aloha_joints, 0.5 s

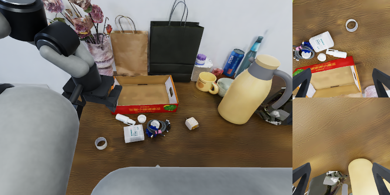R joints -45 138 -41 -140 -21 -55 -41, 250 -341 264, 0 0 -100, 50 87 0, 89. L joints -19 103 8 -149 -5 -59 -71, 331 191 246, 9 0 -100, 21 98 2, 89. Torso joints 529. Base. Camera 62 58 554, 70 0 -71, 0 -100 1
[-0.325, 1.794, 0.134, -2.603, -0.096, -1.034, -1.237, 0.99, -0.783, 2.406, -0.719, -2.448, -0.358, -0.958, -0.719, 0.99, 0.529, 0.000, 0.000, 0.000]

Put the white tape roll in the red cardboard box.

[-0.325, 1.794, 0.133, -2.602, -0.096, -1.034, -1.237, 0.99, -0.783, 2.406, -0.719, -2.448, -0.358, -0.957, -0.719, 0.99, 0.529, 0.013, -0.001, 0.000]
